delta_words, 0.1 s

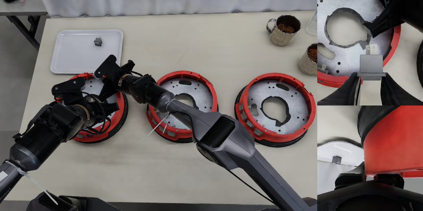R -229 786 435, -65 58 49, -60 0 -80, 13. L -220 677 266, -2 90 43, 97 -9 23, 23. Camera 853, -6 92 39, 100 7 0

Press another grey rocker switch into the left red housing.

R down 18 near 10 tipnear 1 ccw 1 tipright 2 close 13 L left 8 down 23 near 20 tipnear 2 tipleft 1 close 7
